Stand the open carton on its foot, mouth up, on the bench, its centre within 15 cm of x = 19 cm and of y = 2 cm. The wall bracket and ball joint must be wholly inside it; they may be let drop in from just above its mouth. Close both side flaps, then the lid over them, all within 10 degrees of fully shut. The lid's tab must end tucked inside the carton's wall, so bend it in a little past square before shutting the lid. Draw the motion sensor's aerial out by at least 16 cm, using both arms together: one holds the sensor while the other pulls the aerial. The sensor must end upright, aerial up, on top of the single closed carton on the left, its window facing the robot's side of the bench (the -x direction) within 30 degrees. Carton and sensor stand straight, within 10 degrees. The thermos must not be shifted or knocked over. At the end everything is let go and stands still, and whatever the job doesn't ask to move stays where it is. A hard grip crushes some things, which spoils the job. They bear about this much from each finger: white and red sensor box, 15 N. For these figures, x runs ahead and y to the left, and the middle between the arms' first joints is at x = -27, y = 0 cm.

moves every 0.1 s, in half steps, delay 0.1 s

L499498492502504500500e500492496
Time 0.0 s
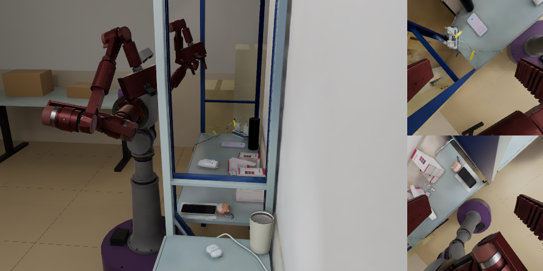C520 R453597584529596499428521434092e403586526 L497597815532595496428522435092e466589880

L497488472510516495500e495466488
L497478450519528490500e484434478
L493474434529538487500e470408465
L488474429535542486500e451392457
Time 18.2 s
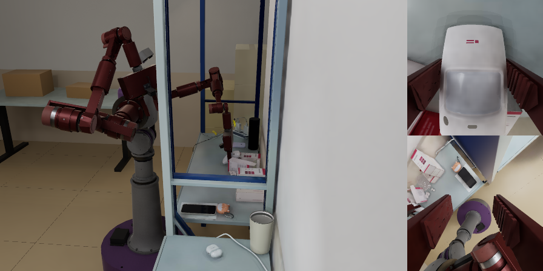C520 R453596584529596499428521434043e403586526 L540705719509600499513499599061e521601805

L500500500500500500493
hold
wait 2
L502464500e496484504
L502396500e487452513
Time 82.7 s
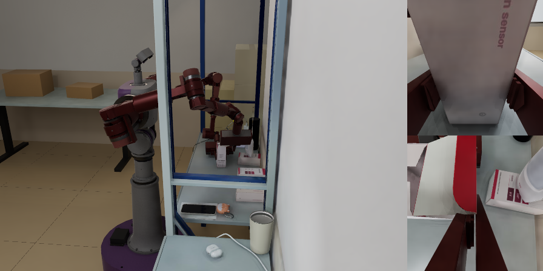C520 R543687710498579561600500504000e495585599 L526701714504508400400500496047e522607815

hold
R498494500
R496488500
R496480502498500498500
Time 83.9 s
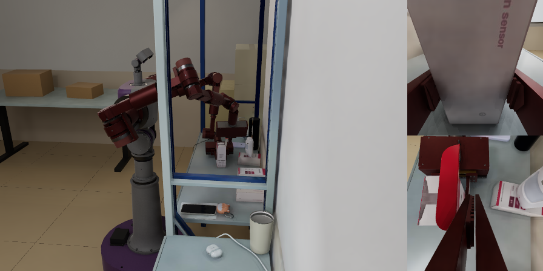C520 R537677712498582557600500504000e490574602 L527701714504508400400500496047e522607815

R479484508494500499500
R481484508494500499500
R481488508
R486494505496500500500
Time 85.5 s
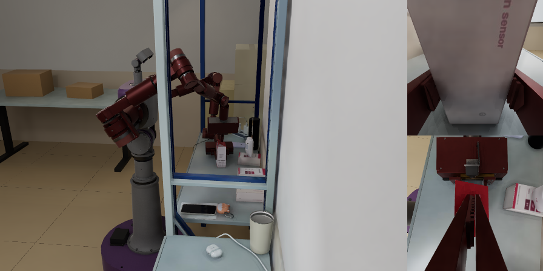C520 R527675715499586550600500503000e485565609 L527701714504508400400500496047e522607815

R498508500e507510493
R496508500
R498504498
R498504500
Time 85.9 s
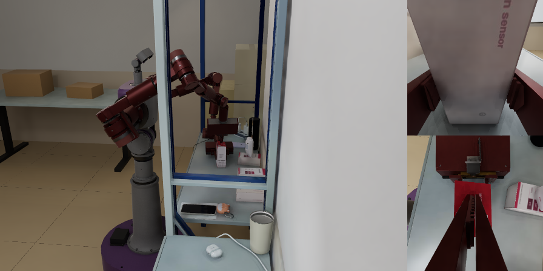C520 R526677715499587550600499504000e486566609 L527701714504508400400500496047e522607815

R498504500
R498504500
R498504500
R500504500
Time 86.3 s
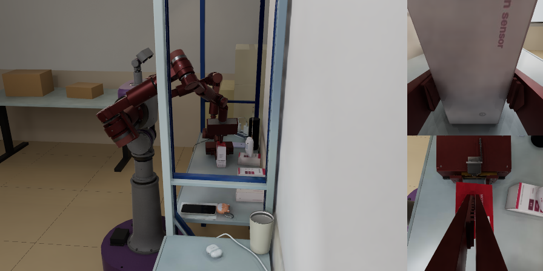C520 R526677715499587550600499504000e486566609 L527701714504508400400500496047e522607815

R500504500
R500506500
R500506500
R498504500
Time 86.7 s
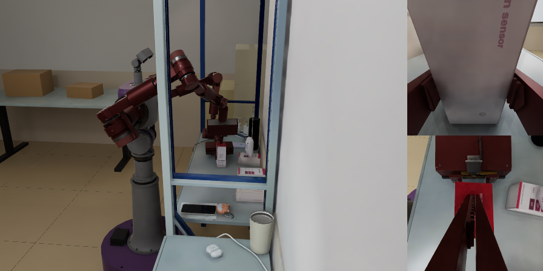C520 R526678715499586550600499503000e486567609 L527701714504508400400500496047e522607815

R498504500
hold
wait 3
R500476502502500500500e495492490
R500426504508500499500e481476474
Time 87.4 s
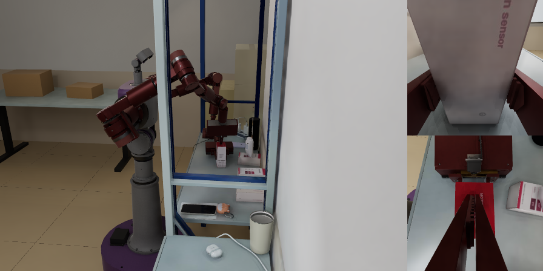C520 R526678715499586550600499503000e486566608 L527701714504508400400500496047e522607815

R500416504510500499500e477472470
R502458502e489486487
R500492500
hold
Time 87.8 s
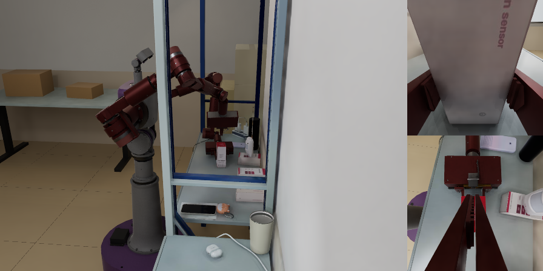C520 R526666716500584555600499503000e483563604 L527701714504508400400500496047e522607815

hold
hold
hold
L500502500500500500538
L500502500500500500538
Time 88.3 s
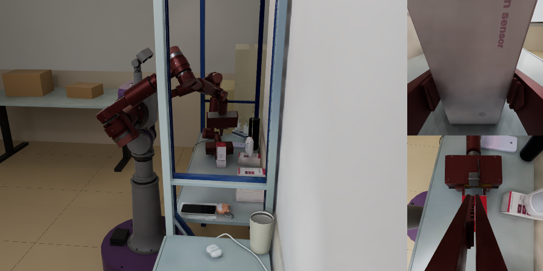C520 R526667716500584555600499503000e483563604 L527701714504508400400500496058e522607815

L500500500500500500517
hold
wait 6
L499496526e499492506
L498490575e496476519
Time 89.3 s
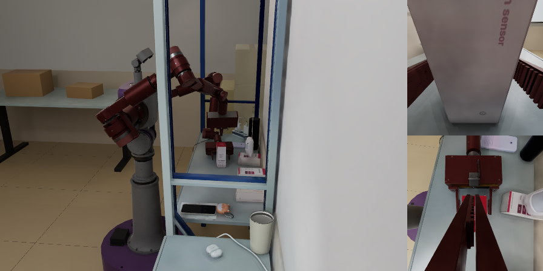C520 R526667716500584555600499503000e483563604 L526702715504509400400499496085e522607815

L496488581e494474521
L498492540e497486510
L501498508
hold
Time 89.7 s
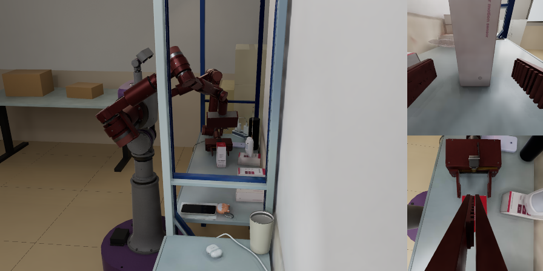C520 R526667716500584555600499503000e483563604 L526701727504509401400499495085e521604818

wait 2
R500498500500500500540
R500500500500500500540
R500500500500500500540
R500500500500500500540
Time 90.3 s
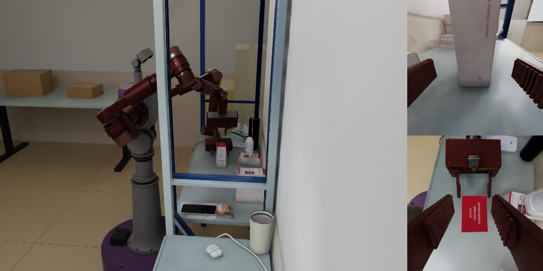C520 R526667716500584555600499503047e483563604 L526701727504509401400499495085e521604818

R500500500500500500538
R500500500500500500517
hold
hold
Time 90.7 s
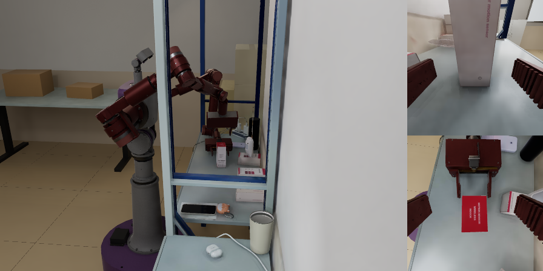C520 R526667716499584555600499503092e483563604 L526701727504509401400499495085e521604818

hold
hold
hold
hold
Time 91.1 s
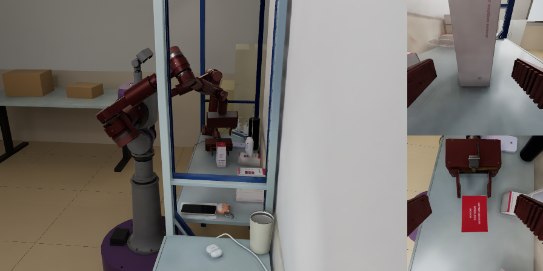C520 R526667716499584555600499503092e483563604 L526701727504509401400499495085e521604818

hold
hold
hold
hold
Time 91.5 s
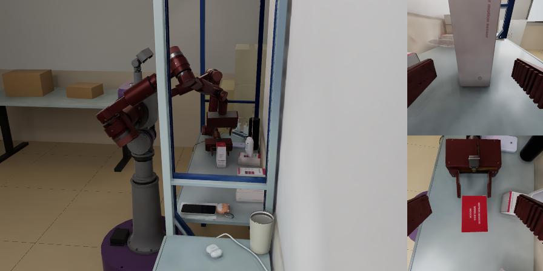C520 R526667716499584555600499503092e483563604 L526701727504509401400499495085e521604818

hold
hold
hold
hold
